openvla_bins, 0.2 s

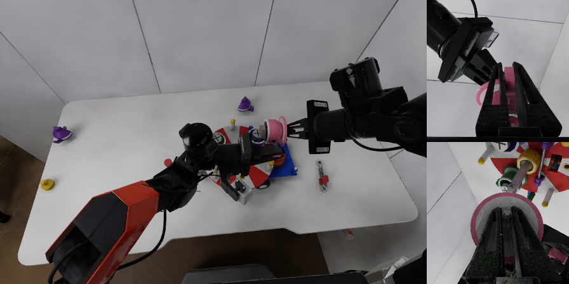R 176 -26 509, -46 5 88, 2 100 -4, 7. L 135 25 479, 100 -5 -2, 4 58 82, 8. Camera 688, 0 -51 -86

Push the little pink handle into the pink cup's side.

128 128 128 128 128 128 0 127 128 127 128 128 127 0
